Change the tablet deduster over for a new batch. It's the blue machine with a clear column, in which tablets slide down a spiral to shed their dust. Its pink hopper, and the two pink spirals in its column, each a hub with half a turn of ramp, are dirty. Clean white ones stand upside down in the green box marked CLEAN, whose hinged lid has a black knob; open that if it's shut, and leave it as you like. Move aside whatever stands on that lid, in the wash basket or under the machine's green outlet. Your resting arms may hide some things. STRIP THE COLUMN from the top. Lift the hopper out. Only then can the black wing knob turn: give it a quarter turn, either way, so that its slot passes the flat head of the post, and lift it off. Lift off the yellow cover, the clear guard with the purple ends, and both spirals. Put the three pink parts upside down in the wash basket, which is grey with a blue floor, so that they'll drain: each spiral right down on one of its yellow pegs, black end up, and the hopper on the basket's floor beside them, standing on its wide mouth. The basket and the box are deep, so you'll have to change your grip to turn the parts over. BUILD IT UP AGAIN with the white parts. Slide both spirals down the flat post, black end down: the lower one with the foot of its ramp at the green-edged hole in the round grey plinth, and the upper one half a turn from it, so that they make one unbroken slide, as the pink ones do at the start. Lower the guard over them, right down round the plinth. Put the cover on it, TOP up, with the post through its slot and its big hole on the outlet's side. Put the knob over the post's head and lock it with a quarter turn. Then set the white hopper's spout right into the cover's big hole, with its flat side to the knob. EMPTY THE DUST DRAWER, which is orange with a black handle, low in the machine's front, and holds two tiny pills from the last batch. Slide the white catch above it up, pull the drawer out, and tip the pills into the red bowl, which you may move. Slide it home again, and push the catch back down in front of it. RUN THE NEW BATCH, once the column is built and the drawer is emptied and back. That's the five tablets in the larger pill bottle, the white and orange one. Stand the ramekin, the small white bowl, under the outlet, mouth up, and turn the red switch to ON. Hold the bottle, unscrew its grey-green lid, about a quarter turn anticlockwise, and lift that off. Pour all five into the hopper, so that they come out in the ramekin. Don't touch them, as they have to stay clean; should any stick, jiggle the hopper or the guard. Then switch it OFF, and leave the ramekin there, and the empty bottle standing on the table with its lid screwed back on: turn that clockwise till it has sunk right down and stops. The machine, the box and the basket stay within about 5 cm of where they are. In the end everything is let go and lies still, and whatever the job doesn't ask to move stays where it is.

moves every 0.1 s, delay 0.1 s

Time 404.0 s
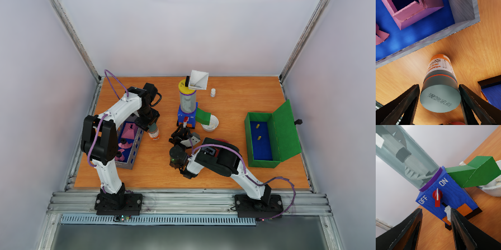C559 R497714379518500598569571487037 L455718380502600502555498584054

R504503526499499495500 L502498498
R506506528499500494500 L504495497
R505509526498500493500 L504495496500501498500
R502510517498500494500 L503486494499501499500
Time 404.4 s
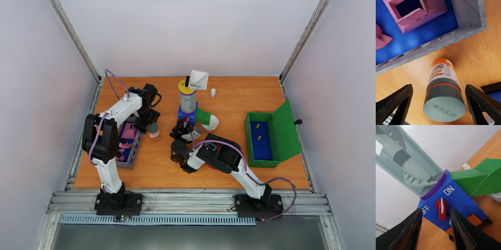C559 R498712387518499598569571488037 L453720380499600500554501584074

R500512509498499494500 L502477493
R500513503498499494500 L503460495
R500512502498499495500 L504444500
R501511502498500495500 L506441504504501497500
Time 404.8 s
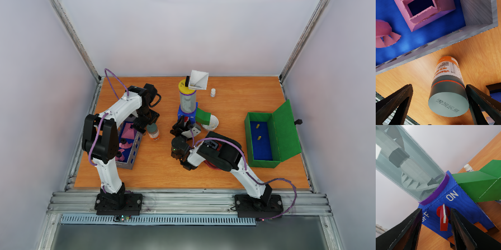C559 R498712390518499598570570488037 L452717378497600496554505584074

R501511502498500496500 L506447504504501497500
R502510501498500496500 L504464499503501497500
R502507501 L503477497
R502503501 L503487496
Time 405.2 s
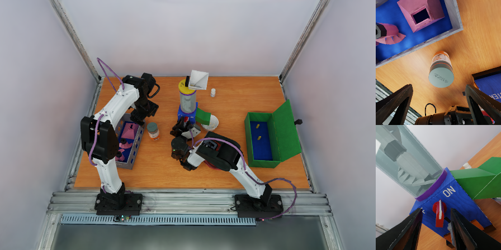C559 R498715390517500599573568488037 L453705380498600499554501584074

R502501501 L504487498502501498500
L505487500503501497500
L505487501503501497500
L505488502504501497500
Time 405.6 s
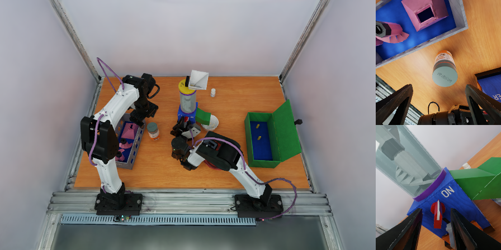C559 R498715390517500598573567487037 L453704379498600497554503584074

L505489503504501497500
L503492502503501498500
L502497502
hold
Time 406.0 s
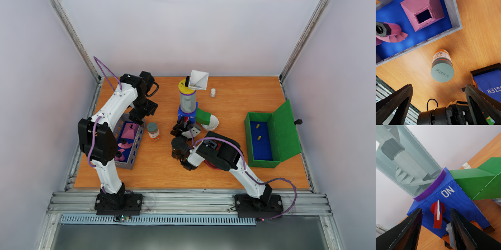C559 R498715390517500598573567487037 L453701380500600501554499584074

L501503500
L500503500
L500503500
L500503500
L500503500
L499503500
L499503500
L500503500
L500502499
L500502499
L500502500
L500502500
L500502500
L500502500
R500500500500500500494 L500502500
R500500500500500500494 L500502500
R500500500500500501489 L500502500
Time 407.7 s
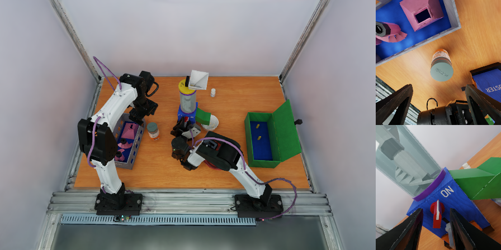C559 R499715390517500598573567487034 L453701380500600501554499584074

R500500500500500501489 L500502500
R500500500500500500489 L500502500
R500499500500500501489
R500499500501500501489
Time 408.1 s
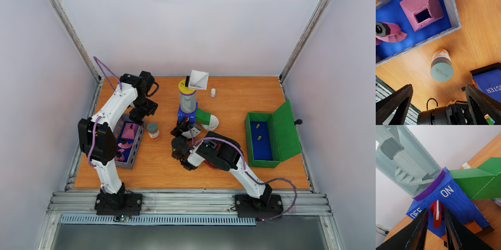C559 R499715390517500598573567487019 L453701380500600501554499584074

R500499500501500501492
hold
hold
hold
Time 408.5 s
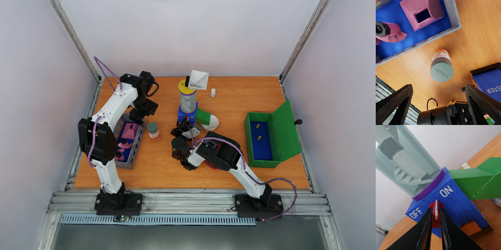C559 R499715390518500598574566487010 L453701380500600501554499584074

hold
R499499500500500500500
R499499500500500499500
R499499500498500489500
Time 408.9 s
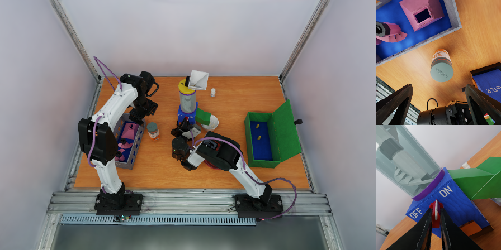C559 R499715390518500598573567487009 L453701380500600501554499584074

R499499500497500481500
R499499500494501467500
R499499500493501457500
R499499500491501450500
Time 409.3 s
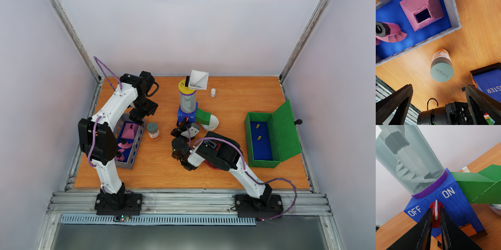C559 R499715390517500598584553485009 L453701380500600501554499584074

R499499500491501447500
R499499500490501445500
R499499500490501444500
R499499500490501444500
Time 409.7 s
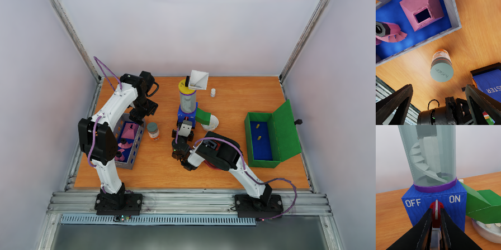C559 R499715390517500598598507483009 L453701380500600501554499584074

R499499500490501444500
R499499500490501446500
R499499500490500447500
R499499500492500457500
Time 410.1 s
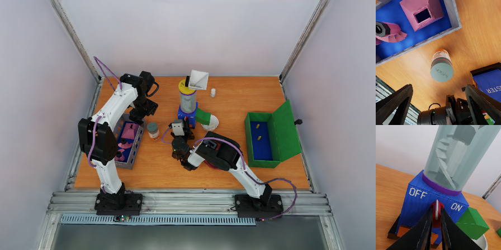C559 R499715390517500598589457484009 L453701380500600501554499584074

R499499500494500465500
R499499500496500478500
R499499500497500487500
R499499500499500493500
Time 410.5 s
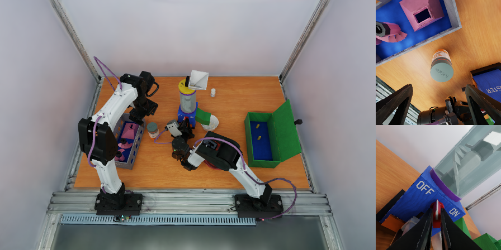C559 R499715390517500598571430487009 L453701380500600501554499584074

R498499500499500497500
hold
hold
R499499500500500498527
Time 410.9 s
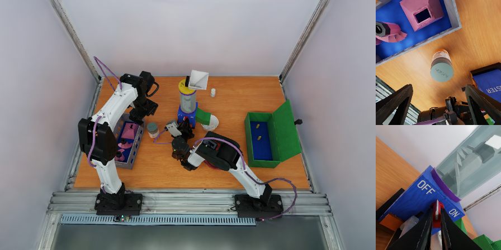C559 R499715390517500598569428488009 L453701380500600501554499584074

R499499500500500498527
R499499500500500499518
hold
hold
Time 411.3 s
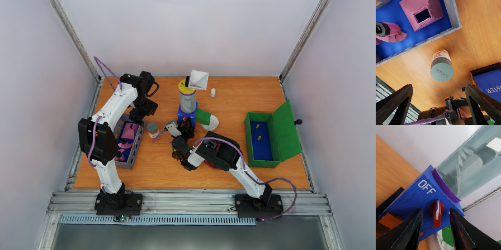C559 R499715390517500598566426488035 L453701380500600501554499584074

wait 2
R500499500
R499497489500501502500
R497496478
R495496469
R493495461500500501500
R499494470
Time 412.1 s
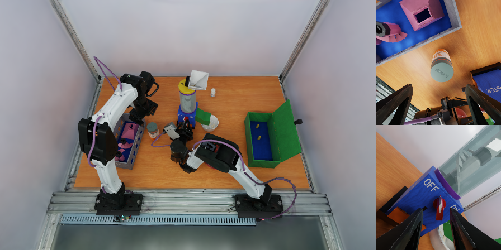C559 R497716385516500599566426489035 L453701380500600501554499584074

R505492483501502503500
R509489494501503504500
R510489497501503504500
R509489498501503503500
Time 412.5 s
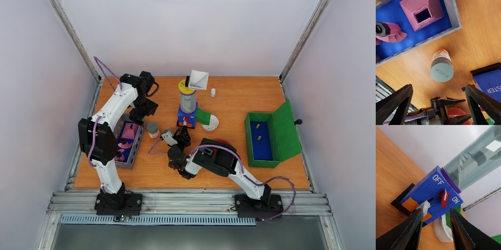C559 R495717379515501599565425491035 L453701380500600501554499584074

R509489498501503503500
R507491498501502503500
R504494499
R502498499
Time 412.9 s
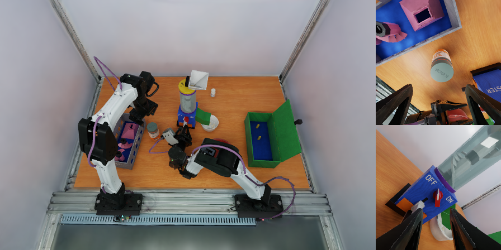C559 R496714379517500599566426489035 L453701380500600501554499584074

hold
hold
hold
hold
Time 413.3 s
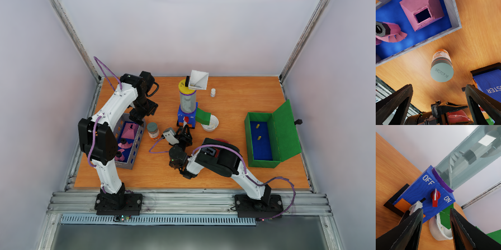C559 R497713379517500599567427488035 L453701380500600501554499584074

hold
hold
hold
hold
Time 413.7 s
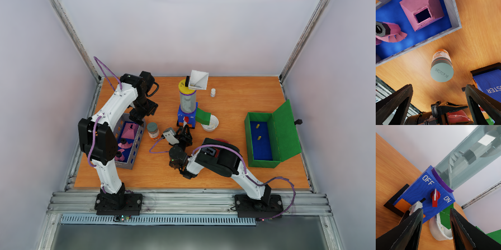C559 R497713379517500599568427488035 L453701380500600501554499584074

hold
hold
hold
hold
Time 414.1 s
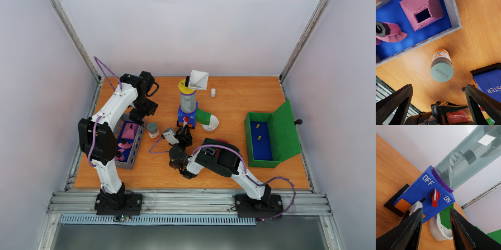C559 R497713379517500599568427488035 L453701380500600501554499584074

hold
hold
hold
hold
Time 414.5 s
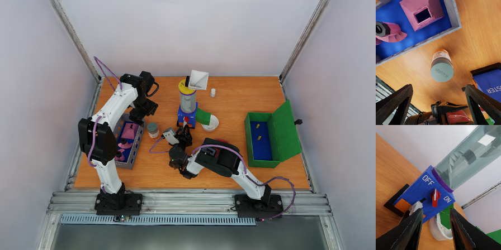C559 R497713379517500599568427488035 L453701380500600501554499584074

done
